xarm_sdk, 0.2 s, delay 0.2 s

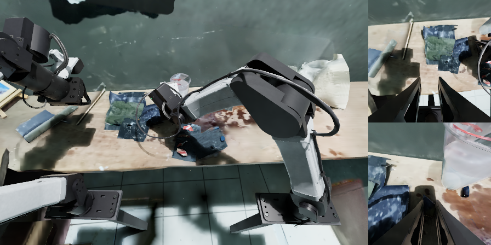R 371 71 24, 74 18 -65, 24 -97 0, 24. L 251 319 191, 40 -1 -91, -1 -100 1, 34. Camera -90 -9 559, 58 4 -81, 2 -100 -3
right.set_servo_cartesian([371.3, 70.5, 24.2, 179.6, -49.2, 14.2])
right.set_gripper_position(210)
left.set_servo_cartesian([251.3, 319.2, 191.1, 179.5, -23.8, -0.1])
left.set_gripper_position(296)

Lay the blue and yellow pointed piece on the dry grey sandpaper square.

right.set_servo_cartesian([367.3, 65.0, 35.9, 179.2, -49.0, 14.3])
right.set_gripper_position(150)
left.set_servo_cartesian([251.4, 319.3, 191.2, 179.5, -23.8, -0.2])
left.set_gripper_position(301)
